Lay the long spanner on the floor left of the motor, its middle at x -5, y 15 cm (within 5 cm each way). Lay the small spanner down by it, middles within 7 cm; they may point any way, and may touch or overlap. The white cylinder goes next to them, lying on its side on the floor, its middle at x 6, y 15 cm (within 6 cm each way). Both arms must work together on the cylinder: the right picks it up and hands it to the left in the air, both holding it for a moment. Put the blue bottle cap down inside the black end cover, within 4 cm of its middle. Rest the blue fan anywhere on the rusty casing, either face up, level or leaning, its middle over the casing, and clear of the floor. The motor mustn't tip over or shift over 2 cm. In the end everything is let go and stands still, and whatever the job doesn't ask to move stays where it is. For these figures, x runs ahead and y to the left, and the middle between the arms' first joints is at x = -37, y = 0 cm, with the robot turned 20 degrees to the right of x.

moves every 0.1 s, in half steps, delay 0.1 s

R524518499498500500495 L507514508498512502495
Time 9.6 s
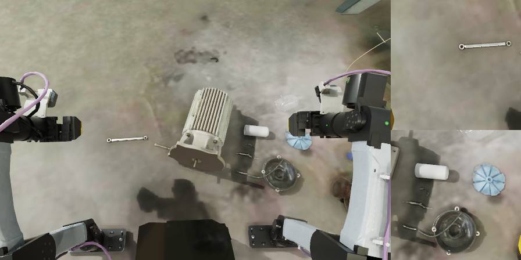C562 R588639329501587549600497501093 L412643328502589545600496502093

R548536499494500500495 L515530515496524504495
R552540499494498500490 L515534519496528506490
R552540505498494502490 L521536523496534506490
R552544509498490502490 L522532527498536506490
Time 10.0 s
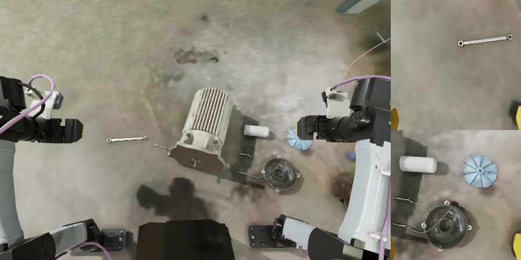C562 R596644328504589545600497498083 L412646328504591542600499494083

R562550510498490502490 L524534528498538504490
R543538513500488502490 L521528523498530502490
R543536515500488502490 L521528523498532502490
R547538513500488502490 L523530523498534502490
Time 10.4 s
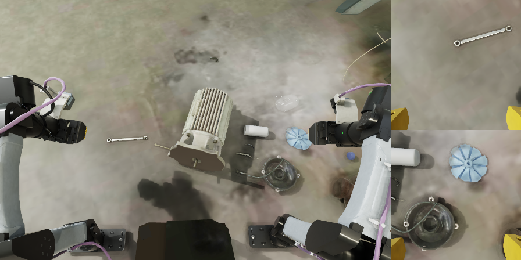C562 R605652327504591541600497498068 L414651331507592539598501480068

R562550510498490504490 L527536524496538502490
R546542509498492504490 L525530520496530500490
R543540511500490502490 L525530520498530502490
R547540511500490502490 L525530520498532502490
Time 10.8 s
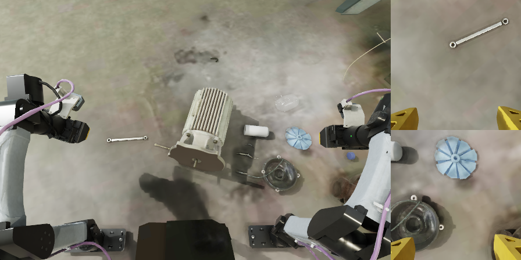C562 R614659327503593538600498498053 L416655334510593536594503467054

R562550508498492504490 L527536522496536502490
R548542509498492504492 L523532519496530500490
R546544509498490504500 L523534519496532500492
R548542507498490502500 L525532518496534500500
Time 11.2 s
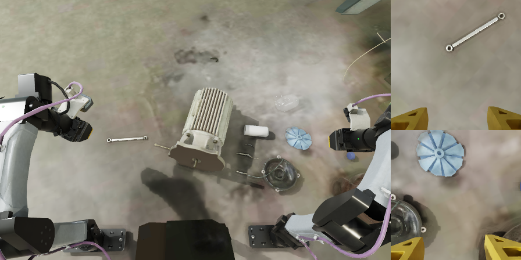C562 R624666327503594534600498499041 L418660336512594533589505455039

R562552506498494504500 L529538520494538502500
R548542505498494504500 L525532516494530500500
R548540507498494504500 L525534514494530500500
R552540507500492502500 L525534514494532500500
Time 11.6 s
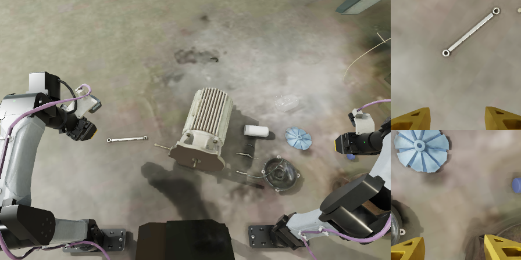C562 R633674327501595531600498500040 L421664339514595529582506443037

R566546506498494502500 L529540516494536502500
R556532509 L525534514494530500500
R557526512500494498500 L525534514494532500500
R561526512500494498500 L523536513494532500500
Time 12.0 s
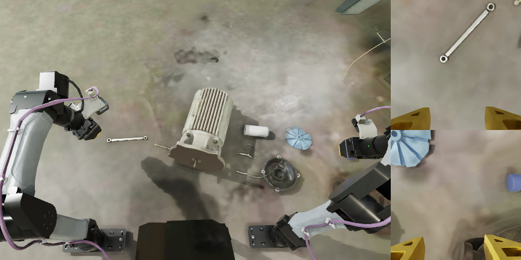C562 R641683327499596527600501501040 L423669342515596525572507431037

R576536509498494498500 L529540516492536502500
R560534504 L525532512494530500500
R558536502496496500500 L525532514494532500500
R562534502494496498500 L525534516494536502500
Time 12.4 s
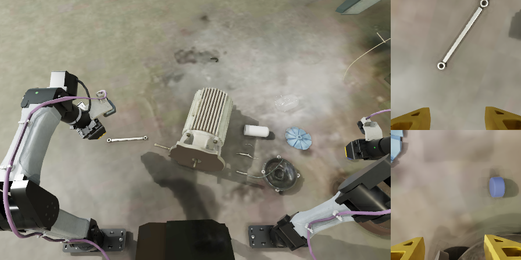C562 R650689327499597525600501502040 L425674344516597520563506422037

R570536502494496498500 L527538518492538502500
R562538498494498498500 L531544522492544504500
R552534495494498500500 L532542528494548504500
R540522496494496498500 L532540532496552504500
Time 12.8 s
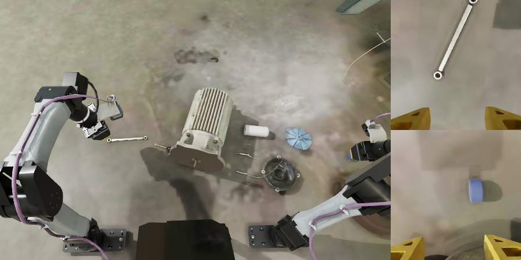C562 R659695328499597523600501502040 L428681346517598512548503413037

R534514498 L528536530496548506500
R524512495 L523530523496542506500
R516508495 L517524519496536506500
R512506495 L513520515496530506500
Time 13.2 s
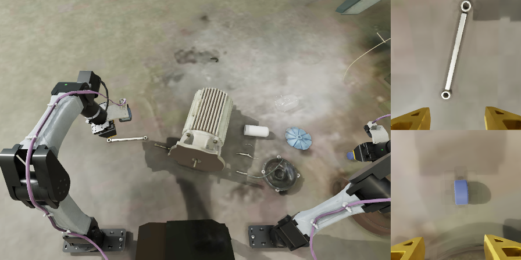C562 R663697328500598522600499503040 L433687351517598507529502404037

R508504496 L511518511496526504500
R508504498 L509516509496522504500
R508504496 L508510506496516504500
R508504496 L508510506496516504500
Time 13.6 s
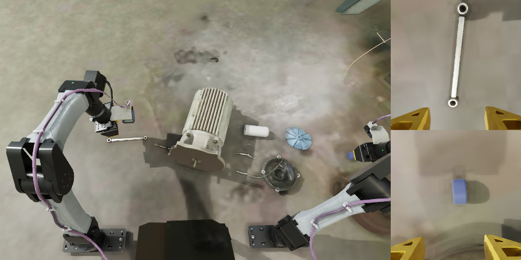C562 R663698328500598522600499504040 L434690353516599505518502402037

R506504496 L508510506496516504500
R502502496 L508514506494518504500
L506512504494514504500
L504508500494510504500
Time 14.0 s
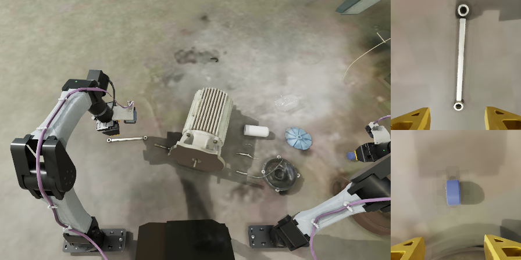C562 R665698328501598522600499504040 L435692354515599504512502401037

R496500498 L504504496494508502500
R496500498 L504502496494506502500
R496500498 L504502496494506502500
R496500498 L502502496494504502500
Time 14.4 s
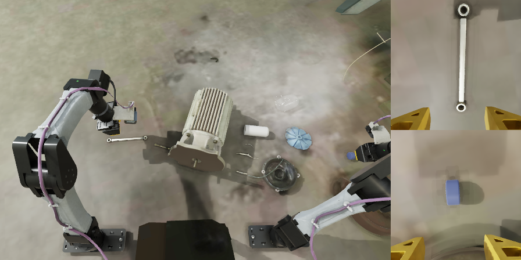C562 R665698328501598522600498504040 L435692355515599504510502401037

R496500498 L503504490494504502500
L501504486492502502500
L499502488494502502500
L499502490
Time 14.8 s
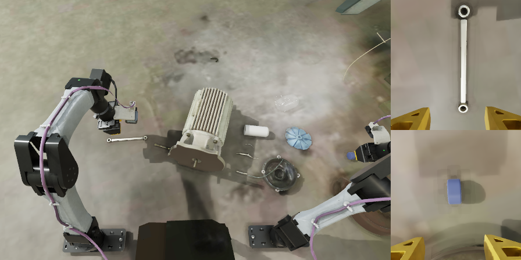C562 R665698327500598521600499504040 L435693355514599502508501400037

L498500496
hold
hold
hold
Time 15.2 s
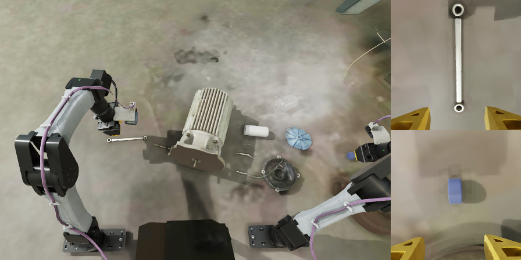C562 R664698327500598521600499504040 L435693354514599500507499400037

hold
R501526516500498502500 L502530500
R502550530500496500500 L502560498
R502550530 L502562498
R502554532 L504576500
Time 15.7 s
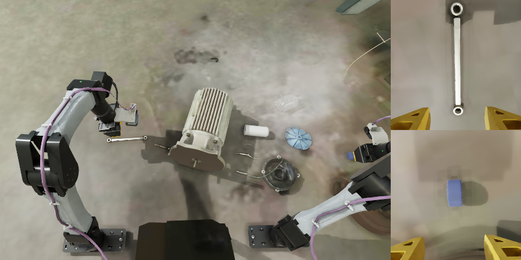C562 R665702328498598520600501504040 L435696353513599499507498400037

R500550534504494496500 L505578508
R496544530504494496500 L505566508
R493548524 L505564508
R491544519 L505556510506498498500
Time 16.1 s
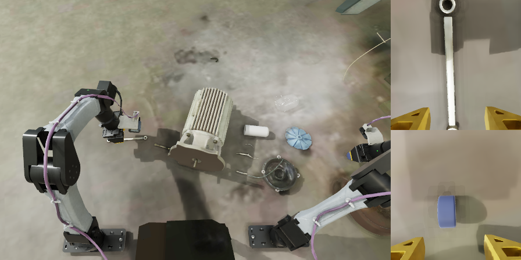C562 R666707330499598521600500505040 L436706352513599498507497400037

R491536517 L504544508506498498500
R489532517 L504542504
R487532515 L504540504
R487528515 L504534502
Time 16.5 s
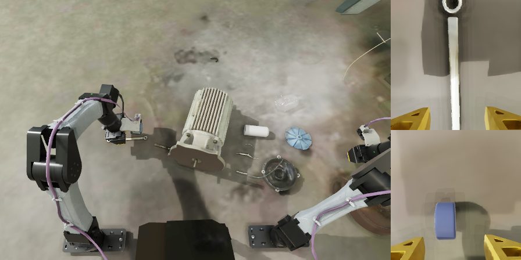C562 R666711331499598521600500506040 L436711353513599499507498400037

R487530513 L504534500
R487530513 L504532498
R485526513 L504530498
R485524511 L504530496
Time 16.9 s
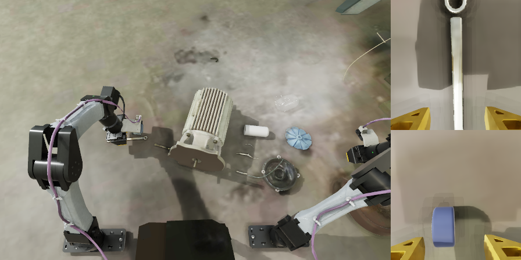C562 R667712331499598521600499506040 L436714353513599500507499400037

R485520511 L504528496
R485520511 L504528496
R485518511 L502526496
R485518511 L502526496
